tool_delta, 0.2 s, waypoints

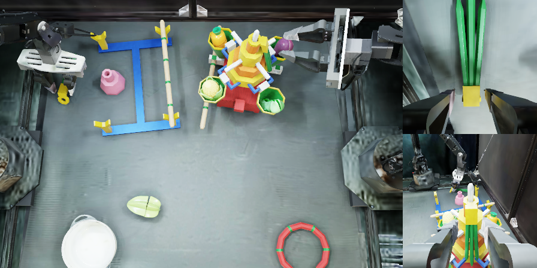R 171 648 355, -93 31 19, 20 0 98, 29. L -354 881 352, -4 96 -26, 99 0 -13, 37. Camera 908, 0 97 26, 100 0 0

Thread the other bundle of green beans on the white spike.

R500500500500500500499 L500500500500500500495
